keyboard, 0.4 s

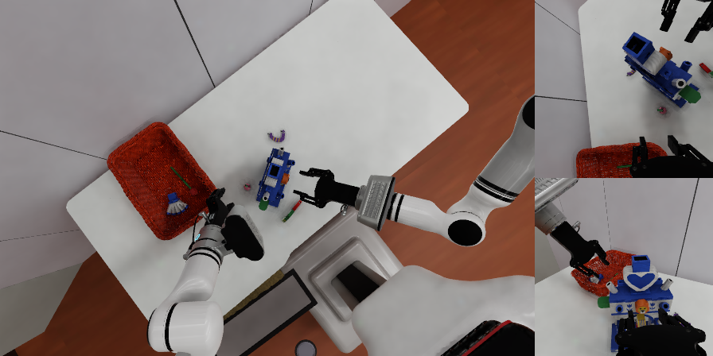R 85 643 47, -82 50 27, 31 1 95, 43. L -103 644 7, 4 85 53, 43 46 -78, 39. Camera 825, 0 100 9, 100 0 0

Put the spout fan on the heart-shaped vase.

L> a32 w6 i1 e13 j11 x1
